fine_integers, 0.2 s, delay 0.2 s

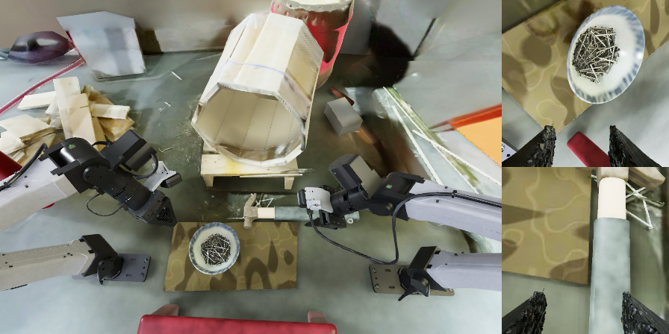R 145 -133 88, -1 60 -80, 100 6 3, 52. L 93 221 162, -23 -47 -85, -35 -77 53, 37. Camera -85 4 732, 51 4 -86, 4 -100 -2
14534,-13341,8778,-17902,-19191,-6254,5189,9252,22113,16180,25379,-5521,-1679,3717

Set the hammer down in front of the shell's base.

14153,-15424,9816,-18090,-19429,-6095,5222,9249,22112,16179,25358,-5540,-1687,3824
